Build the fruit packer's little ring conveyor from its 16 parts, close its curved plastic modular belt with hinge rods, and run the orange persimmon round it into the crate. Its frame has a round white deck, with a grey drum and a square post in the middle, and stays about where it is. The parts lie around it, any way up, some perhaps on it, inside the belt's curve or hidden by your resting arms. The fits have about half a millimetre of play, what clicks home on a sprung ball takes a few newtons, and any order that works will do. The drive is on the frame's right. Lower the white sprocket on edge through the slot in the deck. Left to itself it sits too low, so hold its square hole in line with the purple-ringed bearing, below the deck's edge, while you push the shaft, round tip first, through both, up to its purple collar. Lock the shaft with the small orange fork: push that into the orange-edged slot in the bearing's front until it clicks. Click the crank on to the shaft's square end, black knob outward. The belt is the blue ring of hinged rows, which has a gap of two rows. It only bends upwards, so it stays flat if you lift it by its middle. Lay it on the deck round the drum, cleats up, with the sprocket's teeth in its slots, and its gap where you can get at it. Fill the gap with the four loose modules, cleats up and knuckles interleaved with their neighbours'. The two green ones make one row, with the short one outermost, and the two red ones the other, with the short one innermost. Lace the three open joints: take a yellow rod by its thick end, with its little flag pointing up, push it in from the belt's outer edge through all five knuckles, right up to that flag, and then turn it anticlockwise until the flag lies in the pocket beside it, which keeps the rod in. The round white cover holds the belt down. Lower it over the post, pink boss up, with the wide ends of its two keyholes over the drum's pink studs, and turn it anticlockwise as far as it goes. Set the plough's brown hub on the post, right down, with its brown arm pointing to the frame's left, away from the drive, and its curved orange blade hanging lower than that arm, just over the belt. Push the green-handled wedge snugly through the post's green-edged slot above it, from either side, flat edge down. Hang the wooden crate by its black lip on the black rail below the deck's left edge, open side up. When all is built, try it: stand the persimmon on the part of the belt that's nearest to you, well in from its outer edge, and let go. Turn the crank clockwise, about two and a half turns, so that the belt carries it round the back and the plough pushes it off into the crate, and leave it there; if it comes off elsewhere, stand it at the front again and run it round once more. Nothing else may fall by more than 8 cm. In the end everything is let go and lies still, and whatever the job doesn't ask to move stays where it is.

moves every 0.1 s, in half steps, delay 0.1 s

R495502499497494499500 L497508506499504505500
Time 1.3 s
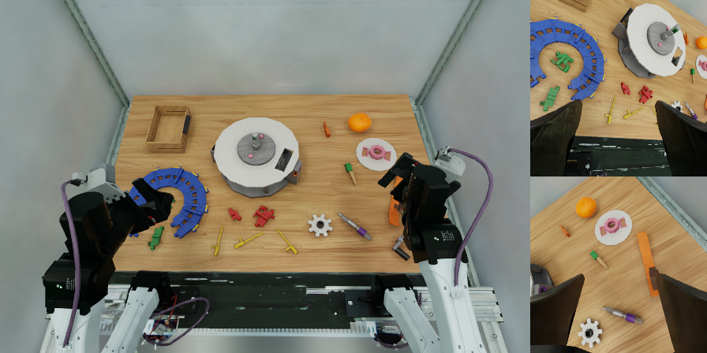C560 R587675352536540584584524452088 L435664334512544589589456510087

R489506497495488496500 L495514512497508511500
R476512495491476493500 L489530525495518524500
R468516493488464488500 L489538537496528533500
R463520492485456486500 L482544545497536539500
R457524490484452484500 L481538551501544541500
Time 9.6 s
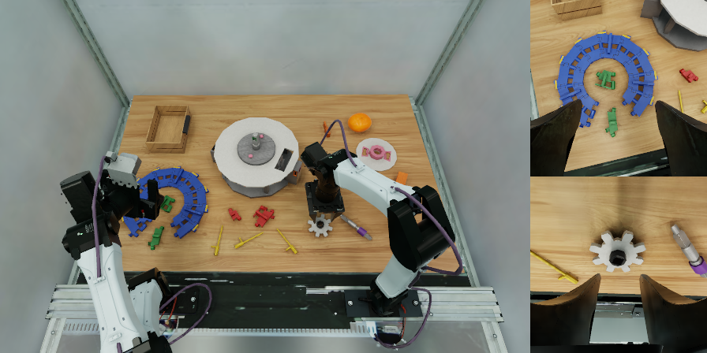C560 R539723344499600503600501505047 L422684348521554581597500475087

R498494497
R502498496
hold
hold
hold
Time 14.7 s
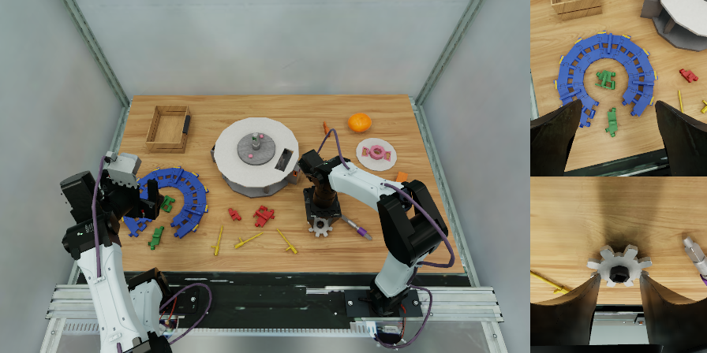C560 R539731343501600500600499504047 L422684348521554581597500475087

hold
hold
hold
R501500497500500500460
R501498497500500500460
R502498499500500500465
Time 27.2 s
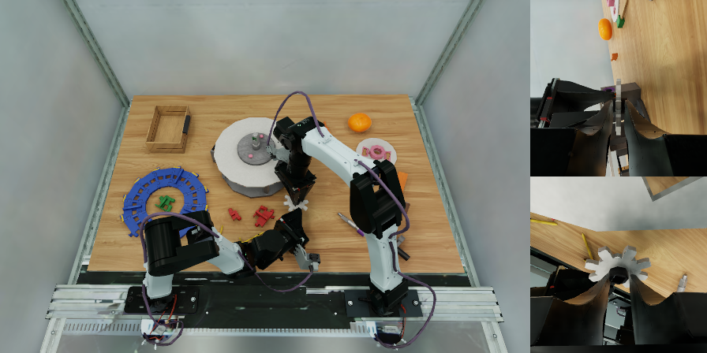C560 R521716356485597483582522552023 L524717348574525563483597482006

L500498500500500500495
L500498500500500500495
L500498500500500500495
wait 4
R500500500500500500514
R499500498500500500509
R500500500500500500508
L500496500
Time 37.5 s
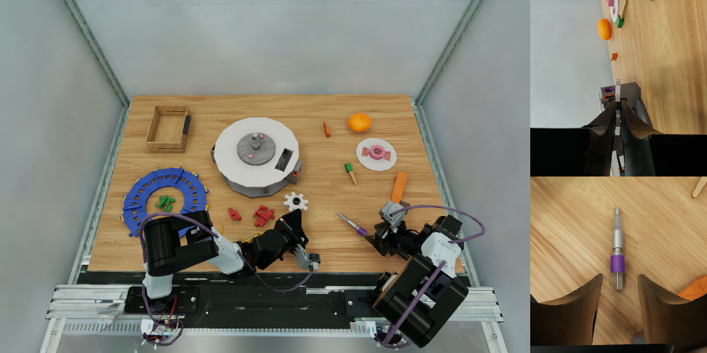C560 R574725335439550562571499571042 L524717348574525563483597482006

hold
R497506499
R496512500
R491520508
R490524515502502499500
R492522518
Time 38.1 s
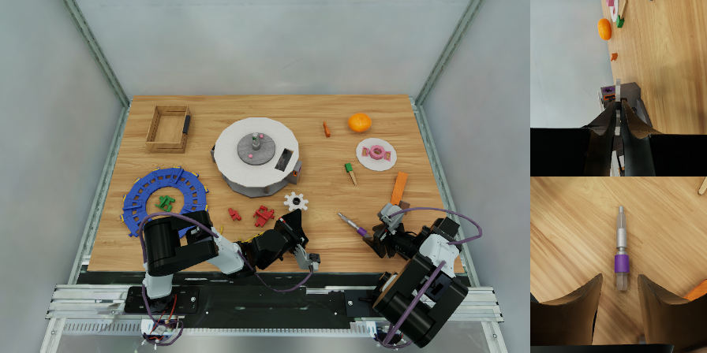C560 R571728334438550561571501571042 L524717348574525563483597482006

R499516522503506498500
R503510526502506496500
R502510524502504496500
R504508523502504496500
R507510519502506496500
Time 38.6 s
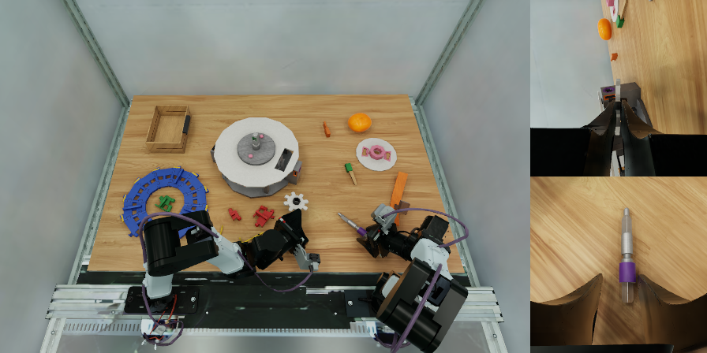C560 R569731336438548561571502571042 L524717348574525563483597482006

R507510519501506495500
R507508517501504495500
R509504516501504495500
R514502513500504493500
R512504509499504494500
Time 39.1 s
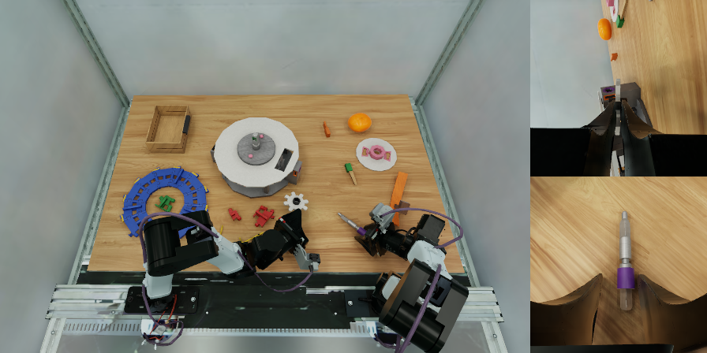C560 R568732338438547562571501570042 L524717348574525563483597482006

R511504507499502494500
R511504507499504494500
R511504507499502494500
R511504507499502494500
R511504507499502494500
R511502507500502493500
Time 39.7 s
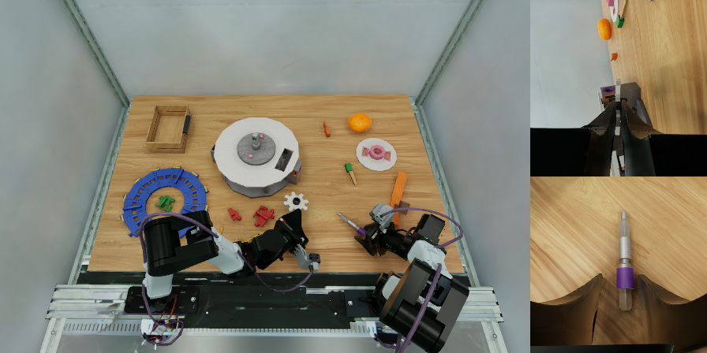C560 R568732337438547562571502570042 L524717348574525563483597482006

R511502507500502493500
R511502507500502493500
R512502509500502493500
R511502507500502493500
R512502509500502493500
R512502509500502493500
R511502507500502493500
R511502507500502493500
R512502509500502493500
R511502507500502493500
R511502507500502493500
R512502509500502493500
R510502508500502493500
R512502509500502493500
R511502507500502493500
R512502509500502493500
R511502507500502493500
R512502509500502493500
R511502507500502493500
R511502507500502493500
R511502507500502493500
R512502509500502493500
R510502508500502493500
R511502507500502493500
R511502507500502493500
R511502507500502493500
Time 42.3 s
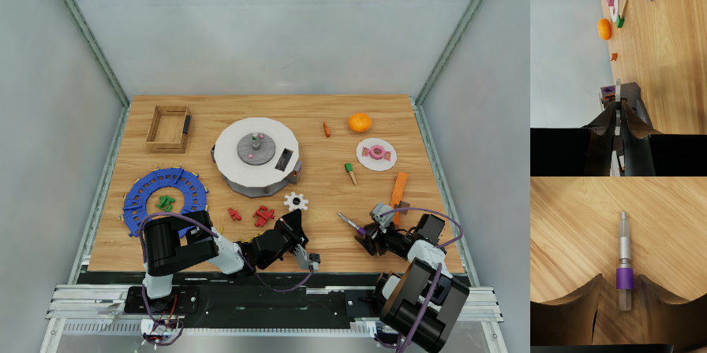C560 R568732338438548562571502570042 L524717348574525563483597482006

R511502507500502493500
R511502507500502493500
R511502507500502493500
R511502507500502493500
R509502507499502494500
R507502505
R506500503
R506500503
R505500501
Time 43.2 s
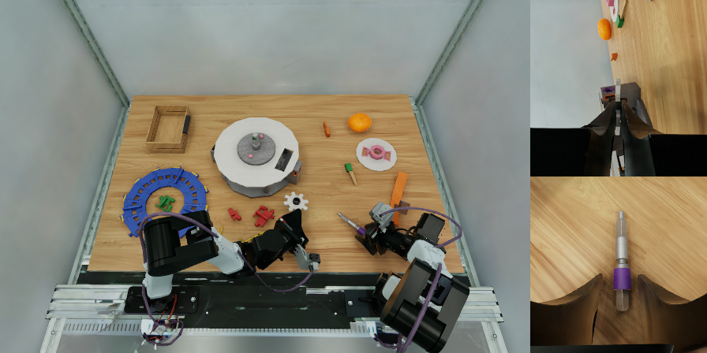C560 R569732338439548562571500570042 L524717348574525563483597482006

R506500503498502497460
R505500501498502497460
R505502501499502498472
R505502501499502498481
R505502501499502498481
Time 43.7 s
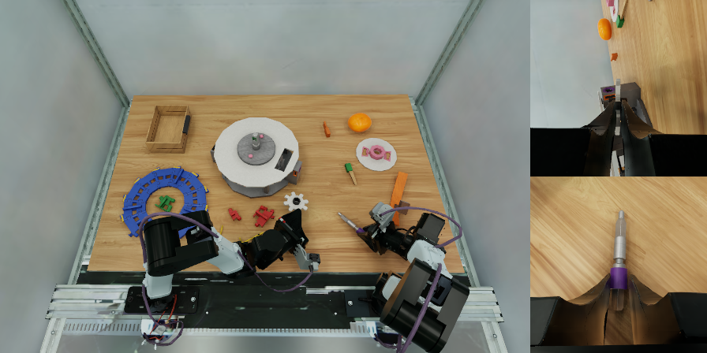C560 R569732338439548563572500570020 L524717348574525563483597482006

R505502501499502498481
R505502501
R505502501
R503502501
hold
hold
R504502500
R504502500
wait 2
R502488499 L499482505495496496495
R502474499 L498462513490492492495
R500446500 L495418526483484482495
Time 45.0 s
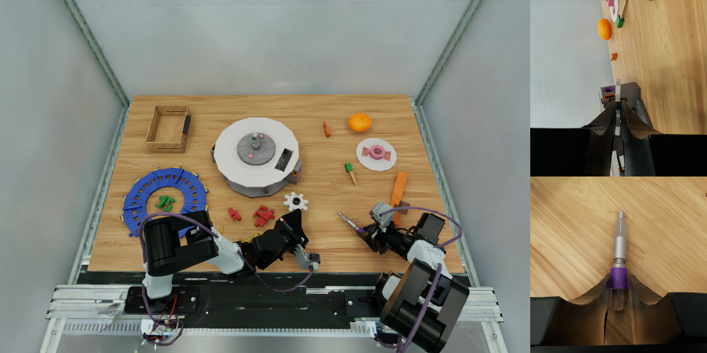C560 R569732338440549563572500569020 L524717348573526563483597481006

R499418503 L493380539473478474495
R487404517509494495490 L494356550467472468495
R474406527514488492490 L493356551463470468495
R463428531516484491490 L488394542462474478495
R468442537516486491490 L483430535462476487495
